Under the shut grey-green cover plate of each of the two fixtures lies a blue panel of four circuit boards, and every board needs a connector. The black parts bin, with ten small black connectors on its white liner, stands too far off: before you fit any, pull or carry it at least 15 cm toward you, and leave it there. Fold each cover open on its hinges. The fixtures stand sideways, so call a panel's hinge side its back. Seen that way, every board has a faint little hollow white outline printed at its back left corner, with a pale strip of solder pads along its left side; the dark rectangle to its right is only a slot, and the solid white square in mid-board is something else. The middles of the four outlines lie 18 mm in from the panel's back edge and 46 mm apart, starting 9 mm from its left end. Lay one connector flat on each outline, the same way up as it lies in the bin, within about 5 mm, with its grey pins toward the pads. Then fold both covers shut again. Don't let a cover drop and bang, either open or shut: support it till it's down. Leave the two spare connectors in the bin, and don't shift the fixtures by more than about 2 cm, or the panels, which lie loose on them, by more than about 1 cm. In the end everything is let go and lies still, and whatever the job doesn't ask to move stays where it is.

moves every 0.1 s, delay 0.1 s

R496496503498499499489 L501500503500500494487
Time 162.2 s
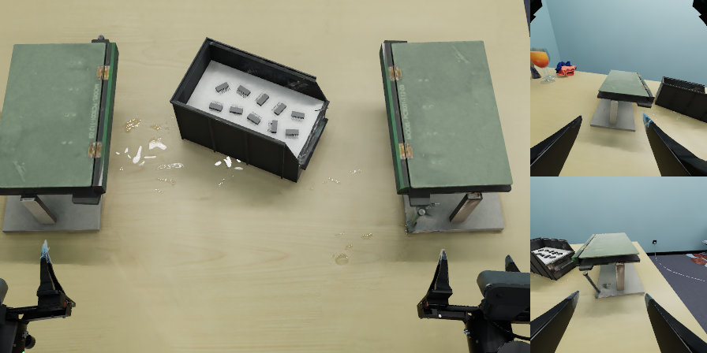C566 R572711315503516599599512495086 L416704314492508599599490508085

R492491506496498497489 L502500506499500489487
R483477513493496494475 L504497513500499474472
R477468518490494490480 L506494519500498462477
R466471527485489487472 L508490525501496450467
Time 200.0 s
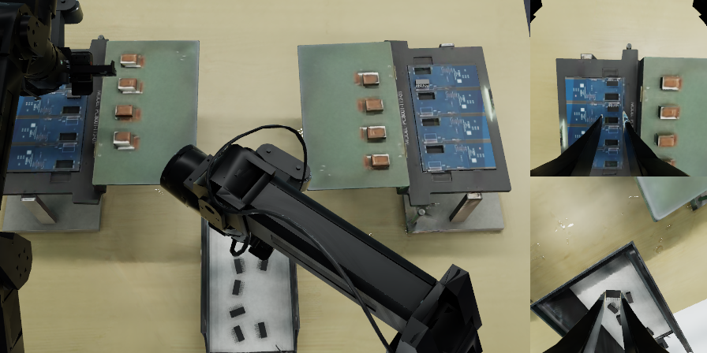C566 R499710324513598517584499445019 L431703372499596529600500503030

R534471520498491499490 L534491454497494499500
R541473526498488500490 L538492448498492500500
R550481535498484500490 L544495443499491500500
R556488540498482500490 L547498439498490499500
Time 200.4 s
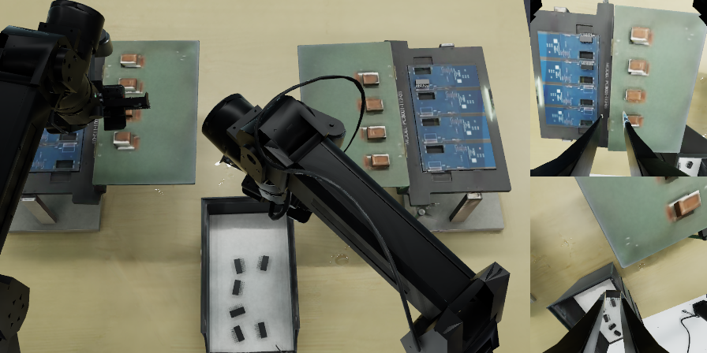C566 R514701335512598516589497454019 L445701353498597524600500509030

R559495543499480500490 L548498437498489499500
R558497544500479501490 L548498436498488499500
R555498544501478502490 L546499434497488500500
R554500545500478502490 L545500433497487500500
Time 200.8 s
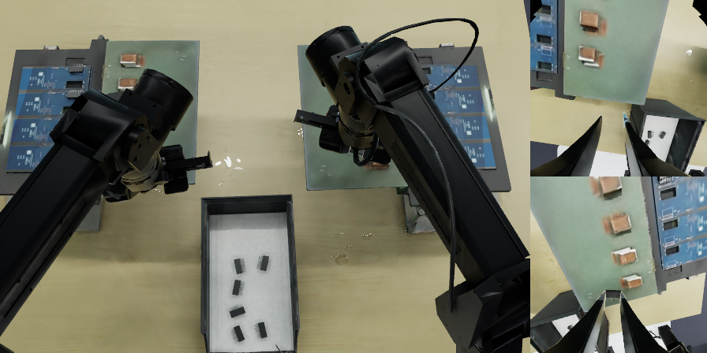C566 R538699352508598517597497474019 L467700328497598521598499518030

R548503540500480501490 L540502438497488501500
R543504533499482501490 L535503444497488501500
R532507526499485501490 L528510454498490502500
R526512520499488501490 L524517462498491502500
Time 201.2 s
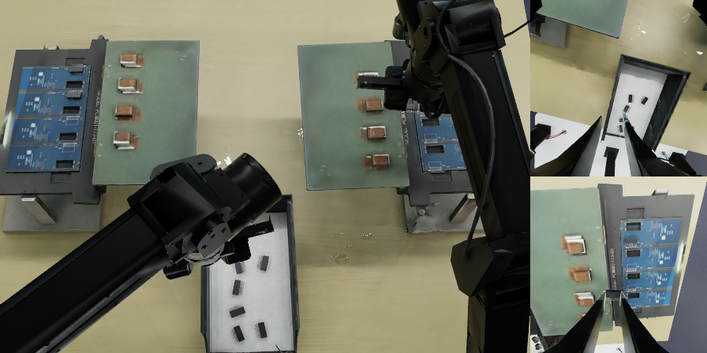C566 R557700367504598519600498493019 L484700306495598517596500528030

R515514513499491501490 L517526473499493502500
R508514509500494501490 L514530480500494501500
R501511506501496502490 L509527489501496500500
R499507505501498502490 L505523496501497500500
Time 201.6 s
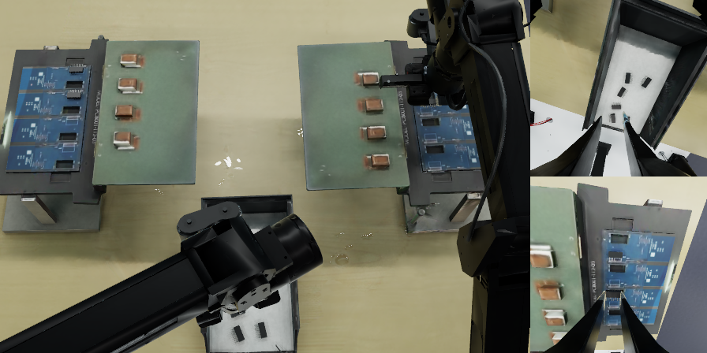C566 R562707370503599516600497501019 L490711296492599514594502533030

R498499504503499502490 L501516500
R498497503502499502490 L500510500
R498496503 L500505500
R498497502 L499503500
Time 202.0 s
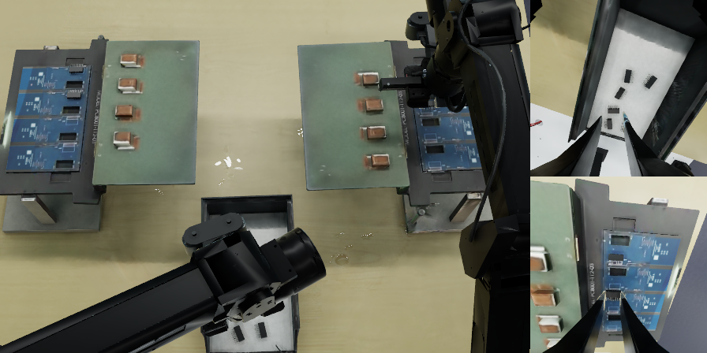C566 R562706371502598518600498501019 L490715297493599515594502535030

L498502500
R498502501 L498502500
L498502500
L498501500
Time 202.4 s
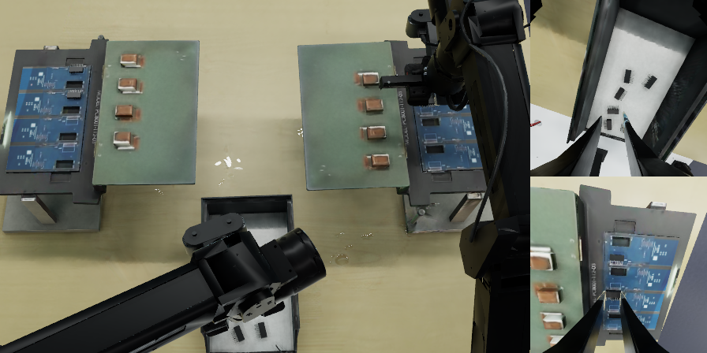C566 R561706371501598518600499502019 L490715296493599515594502535030

hold
hold
hold
hold
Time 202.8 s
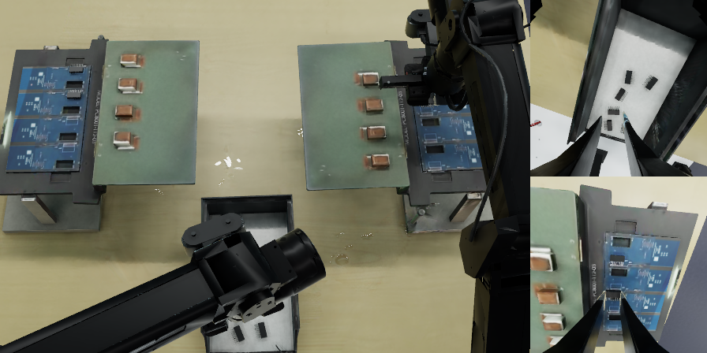C566 R561706371501598518600499502019 L490715297492599515593502535030

hold
R501502500 L500503499
R502505499 L501506498
R503507499 L502510497
R503505500 L503512498
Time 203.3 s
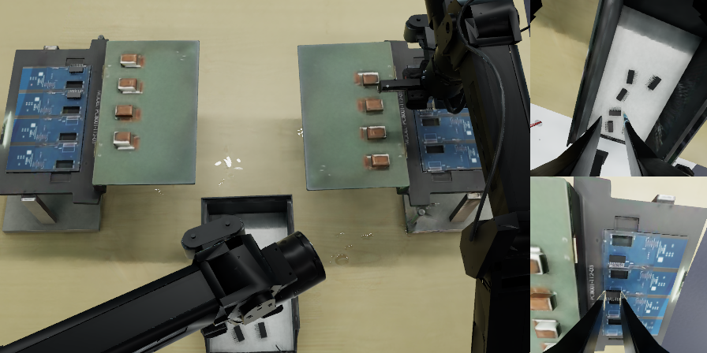C566 R562711370501599515600499502019 L490717296491599515593503535030

R502502502503500500490 L503511499
R500502502 L502509501
R500502501 L502506501
R501503501 L502504501
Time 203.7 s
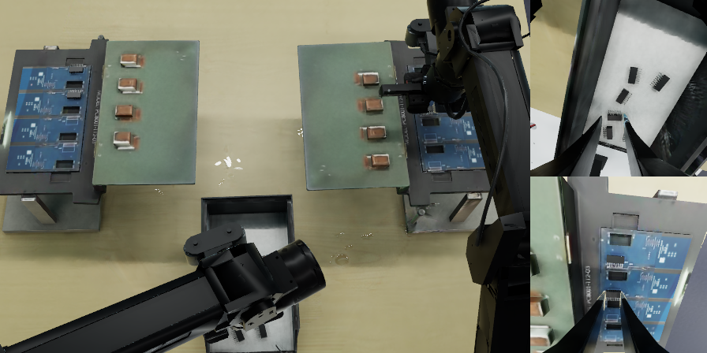C566 R562711371500598518600499502019 L490721295491599515593503535030

R501503501500500500514 L502502501500499499479
R500502500500500500512 L502502501500499499479
R500501500500500500507 L500502499500500500490
R499499500 L500501499499500500491
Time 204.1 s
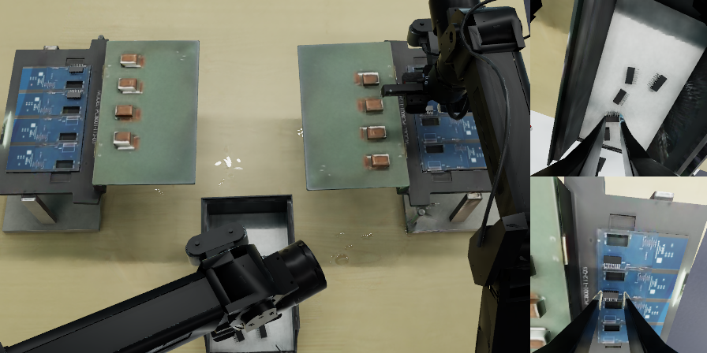C566 R563711371501598519600499502029 L491721296492598516593501536019

R499495500 L499497499499500501491
R499492499 L499493499
R494482494499504500500 L497480504
R489475489499508501500 L494469509500501499490
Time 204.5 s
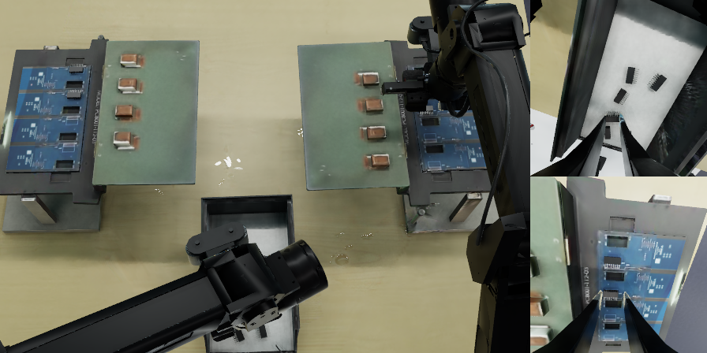C566 R561707371500598519600500500029 L490717297492598515593502536019

R477476478497517503500 L483462520500503499490
R471480471496525503500 L475459527500505500490
R460485461496536504500 L464464540500508500490
R452489454496544505500 L456471547499510500490
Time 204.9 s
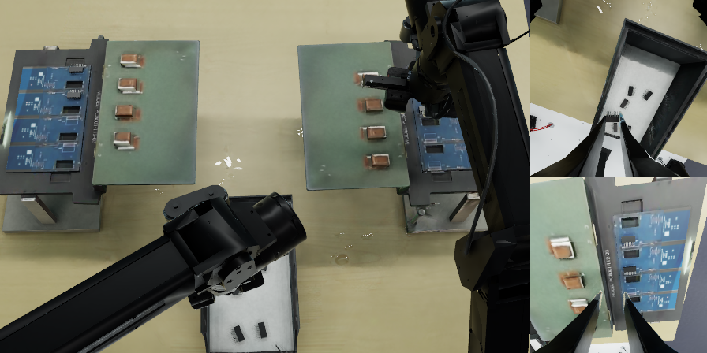C566 R548702358502599512595502467029 L479703309492599515595503532019

R446493451497550505500 L450481556499511500490
R445495450498553505500 L449489559500513499490
R445495450498555504500 L450496561500514499490
R446495451499556503500 L451498563500514499490
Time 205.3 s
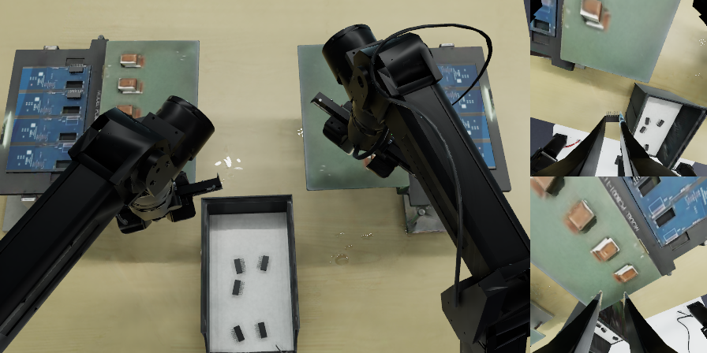C566 R525701338503600506557503418029 L457700333494599514597502522019

R450499452498553502500 L453498563501514499490
R453502453497551501500 L452499560500513499490
R461509461497544500500 L458502552500512499490
R467516466497538499500 L463507544500511499490
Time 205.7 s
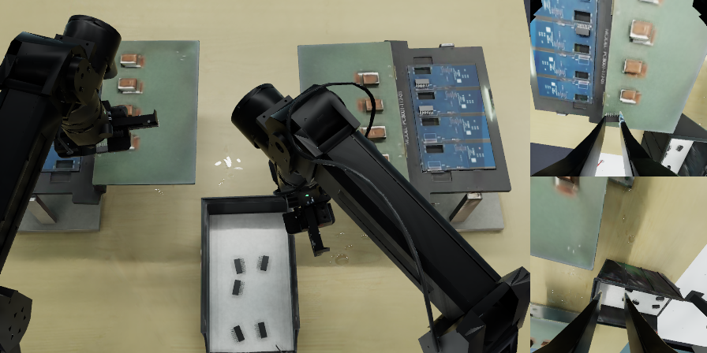C566 R508702322503600503510502401029 L439701353497599514599502512019

R477524475497530498500 L473510534500510499490
R481527482498523498500 L480513528500508499490
R490524491498514498500 L487509519501506499490
R496520496499508498500 L492505512501504499490
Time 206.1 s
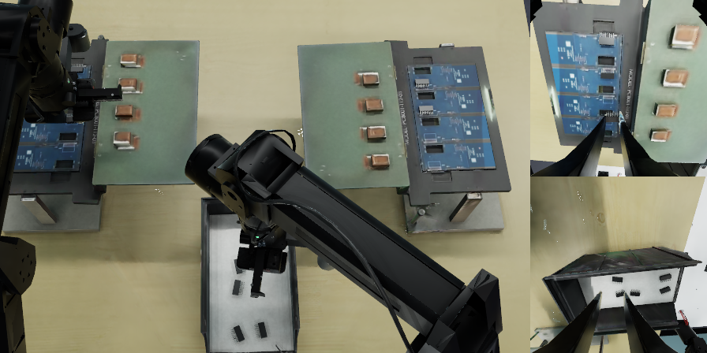C566 R500713314506600497480499402029 L428707365497599513600502504019

R500512499500504498500 L499499507502503499490
R501507499 L502498503
R501503499 L502497502
R502500499 L502496502
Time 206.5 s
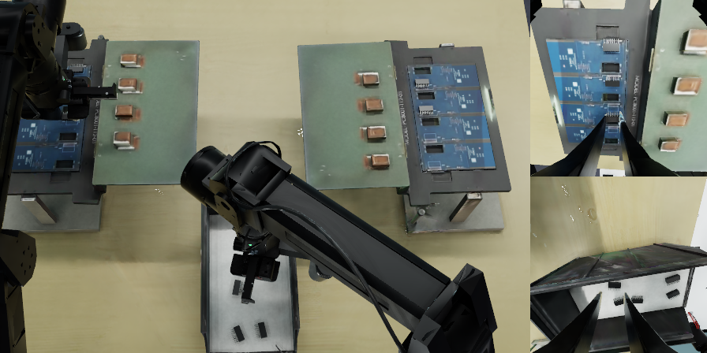C566 R500716314507600497478498402029 L427708365498599513600502502019

R502499499 L502496502
R502499499 L502496502
R502499499 L502496502
R503499499 L501495502
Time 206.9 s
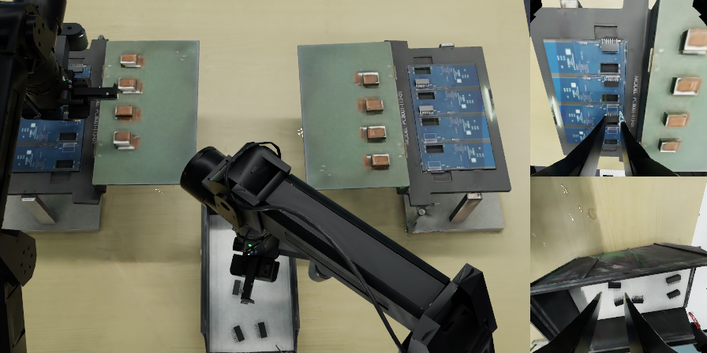C566 R499716314507600497478498402029 L428708365498599513600501502019

R503499499 L501496501
R502499499 L500499499
hold
hold
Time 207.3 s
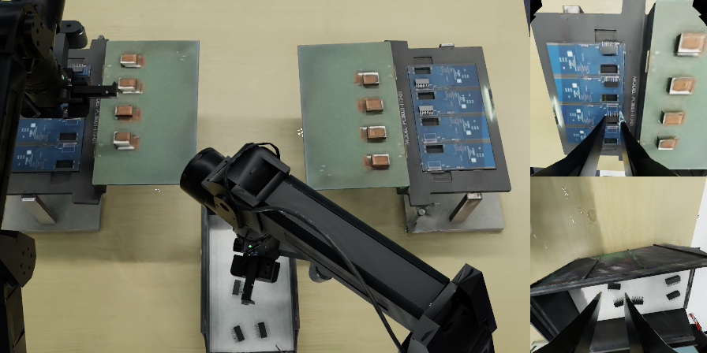C566 R500716314508600497478499402029 L428707366499599514600501501019

hold
hold
R499502500 L499502501
R498504500499499500500 L498504502
R497508500 L497508502
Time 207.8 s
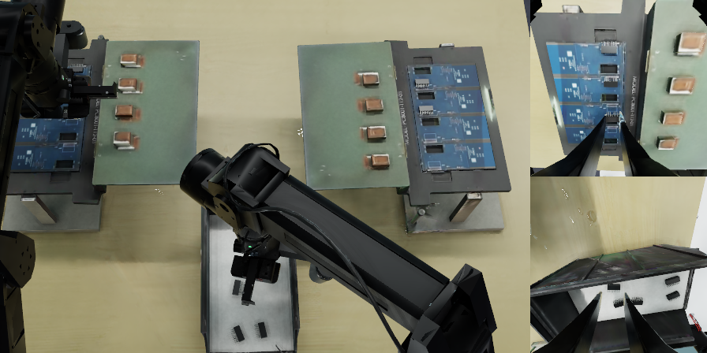C566 R500716314508600497478499402029 L428707366499599514600501501019

R497512500 L497511502
R497513500 L498509502
R497511500 L499507502
R497508500 L500505501
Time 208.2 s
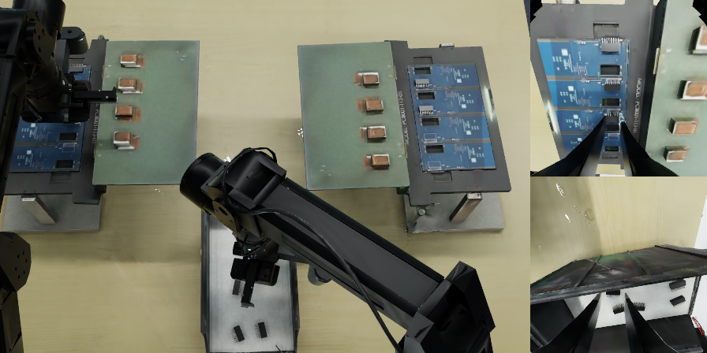C566 R500720313509600497478499402029 L427711366499599514600501501019

R498506500 L500503501
R498504500500499501480 L500502501500500500514
R498503500500499501480 L500502500500500500512
R498502500500500501489 L500501500499500500507
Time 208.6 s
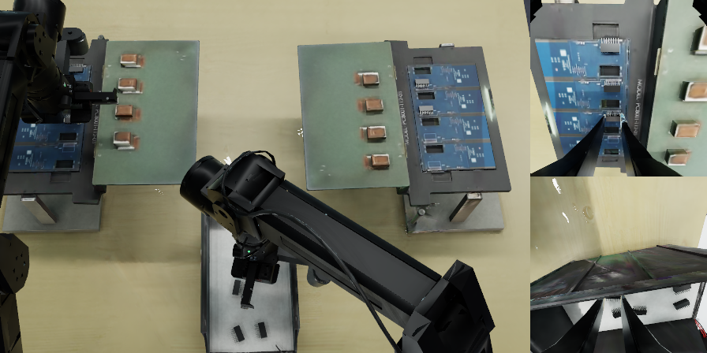C566 R500721313509600497478499402019 L427711366499599515600501501030

R498501500500500501491 L500499500
R498497500500499501491 L500497499501499500500
R498492500500499501491 L500495498502499499500
R501479501501498501490 L504483496502497499500
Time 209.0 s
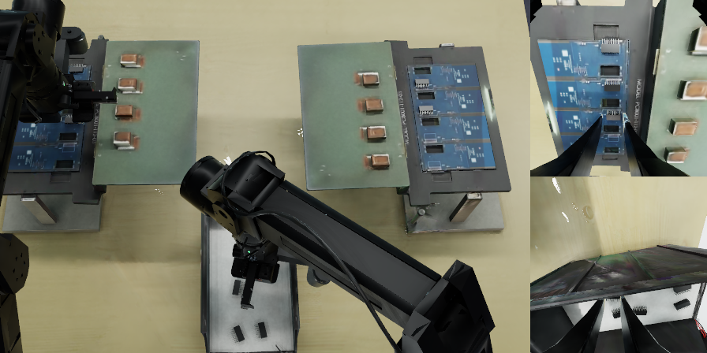C566 R499720314508600497478499402019 L427710366499599515600501501030

R504469501500497501490 L508474492502494499500
R516463508500488501490 L517477479499487498500
R527460515501480501490 L524483470497482497500
R544466527501467501490 L534490460496474496500
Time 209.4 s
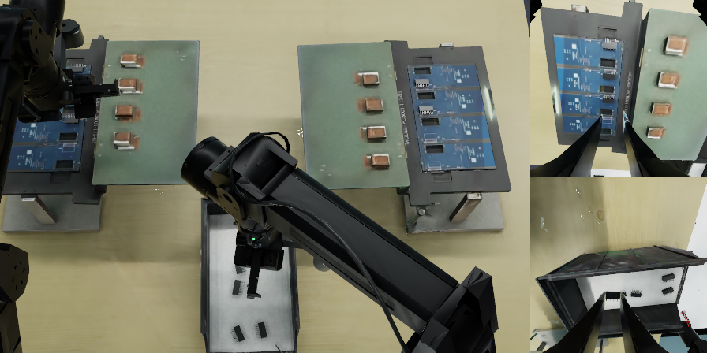C566 R503707317505600499491500400019 L434701360500599517599497514030

R554473534501457500490 L538496454495468496500
R562485541501447499490 L546499448495461496500
R565492544502441498490 L551500444496457497500
R566496545502438498490 L553500441496454498500
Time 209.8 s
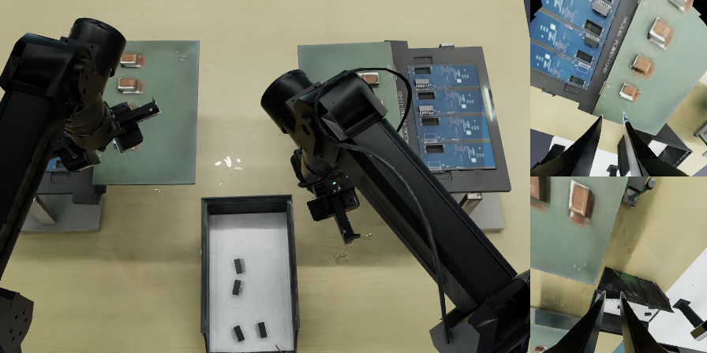C566 R526701333504600502547499412019 L453700340498599510584496554030

R566497546503438498490 L551501440495453498500
R560500544502441497490 L550503439495452499500
R554502541502445497490 L549505438496452501500
R543506532501454498490 L547512441497454502500
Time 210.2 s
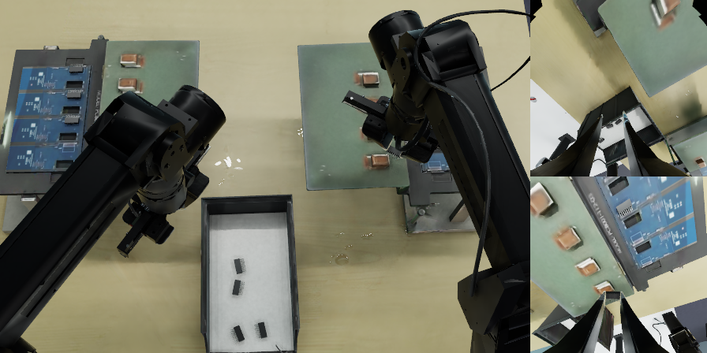C566 R553700353503600507595499470019 L479700314496600504538498592030

R535509525500462498490 L544518445497457502500
R522513516500473499490 L537525454498462502500
R513516511500482500490 L534531461498466502500
R505513507499491501490 L528529470499472502500
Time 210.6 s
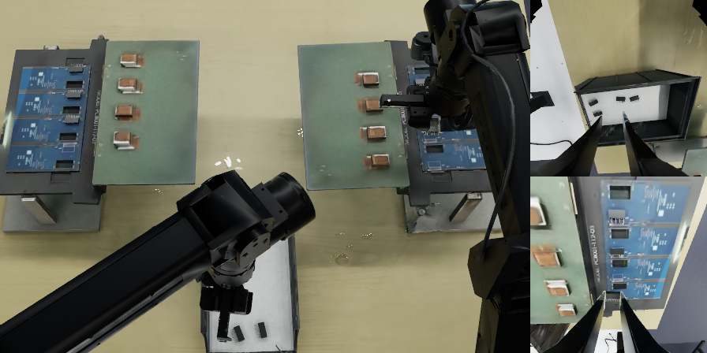C566 R562704358503600507600497499019 L494708299493600500500500600030

R501509505498496501490 L522524475499477502500
R499505502 L513516484499484502500
L508512489499490502500
L502507495499494502500
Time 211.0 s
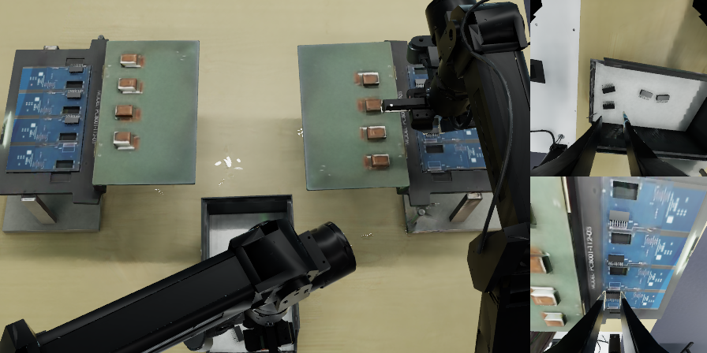C566 R562707359502600505600498502019 L501714292493600499479499598030

L499505497499497502500
L498504498
L498503498
L499503498
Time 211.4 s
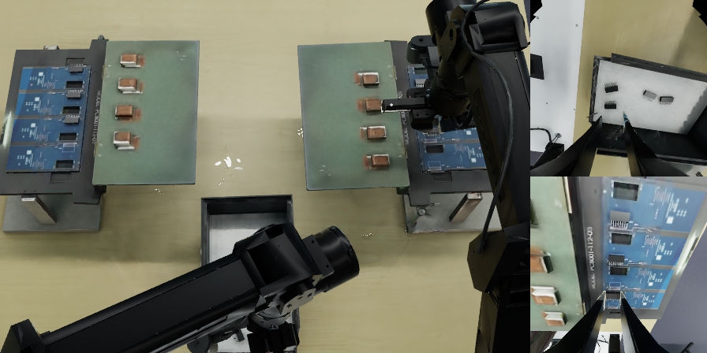C566 R562707359502600505600498503019 L501715292492600499478499598030

L498503498
L498502499
L498501499
hold
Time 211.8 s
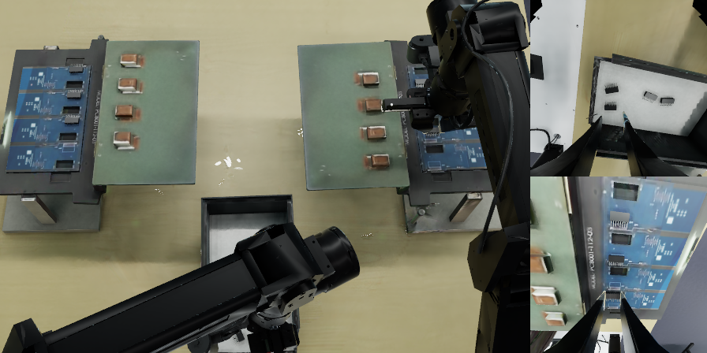C566 R562707359502600505600498503019 L501715292491600498477500597030

hold
hold
L500503499
L501506498
R501502501 L502509497
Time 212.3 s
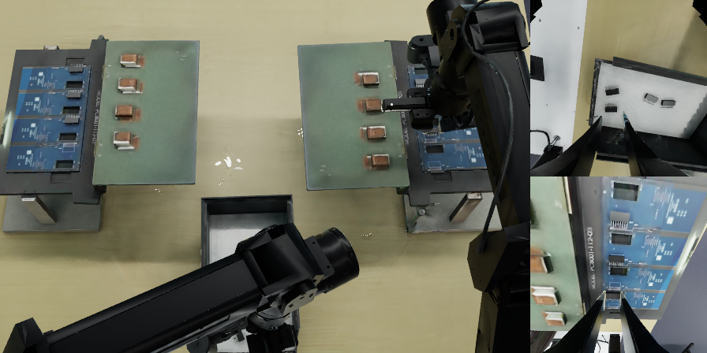C566 R562707359502600505600498503019 L500716291490599498477500597030

R502504502 L503511497
R502508502 L503510498
R502511502 L503508500
R501509502 L502505501
